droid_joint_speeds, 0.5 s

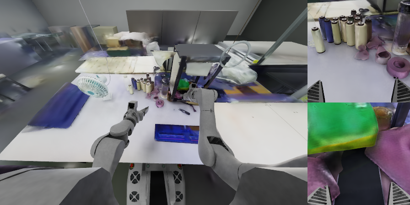R joints -40 2 6 -107 1 -72 -7, 659 -294 78, 69 -12 -71, -17 -99 0, 96. L joints 86 1 16 -152 6 58 6, 459 125 157, 84 -9 -53, -11 -99 0, 112. Base. Head 0 48. Camera 50 25 674, 66 0 -75, 0 -100 0

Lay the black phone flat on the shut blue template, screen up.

[0.04, 0.02, 0.00, 0.05, 0.00, 0.00, -0.02, 0.18, 0.00, 0.00, 0.00, 0.00, 0.00, 0.00, 0.00, 0.07, 0.000, 0.000, 0.000, 0.00, 0.00]
